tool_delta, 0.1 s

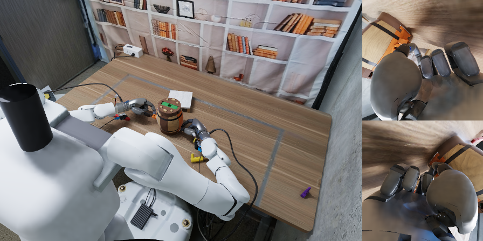R 3 933 817, -76 58 29, -48 -21 -85, 0, tips -50 -162 223, -52 -167 225, -28 -136 138, -7 -141 132, 7 -152 120. L -144 921 896, 73 57 -37, 31 21 93, 0, tips -53 166 211, -58 172 216, -32 148 125, -15 158 120, 5 162 111. Camera 965, 0 73 68, 100 0 0

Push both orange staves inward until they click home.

R494504505499499499500i500499500m500500500 L499497506501500500500t500500500m500500500l500500500
